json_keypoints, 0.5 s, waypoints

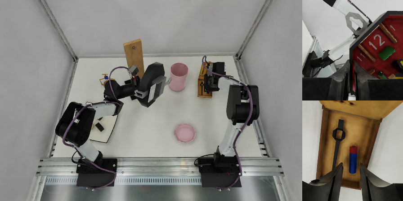R 448 -316 30, 54 3 -84, 6 -100 0, 27. L 277 10 284, 15 -97 17, -13 15 98, 5. Camera -160 2 970, 49 3 -87, 0 -100 -3
{"right": {"points": [383.4, -320.2, 130.6, 446.8, -293.1, 29.6, 449.5, -339.6, 29.6]}, "left": {"points": [258.3, 126.6, 263.5, 275.1, 11.8, 296.8, 278.4, 7.9, 271.9]}}

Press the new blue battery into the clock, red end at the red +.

{"right": {"points": [392.7, -316.9, 119.6, 457.8, -290.6, 19.4, 459.9, -337.8, 19.5]}, "left": {"points": [258.2, 126.6, 263.5, 275.4, 11.4, 294.2, 278.0, 8.3, 274.6]}}
